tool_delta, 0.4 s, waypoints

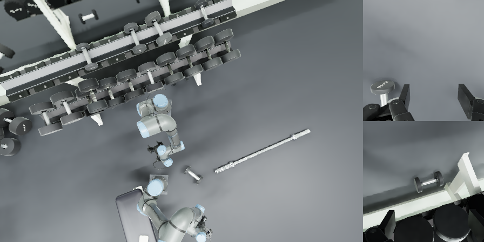R -279 1850 183, -55 59 59, -83 -32 -45, 88. L 176 1885 -501, 10 98 14, -60 17 -78, 62. Camera 2266, 0 98 21, 100 0 0

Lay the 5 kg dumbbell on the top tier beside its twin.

R621454441506523490500 L500500500500500500499
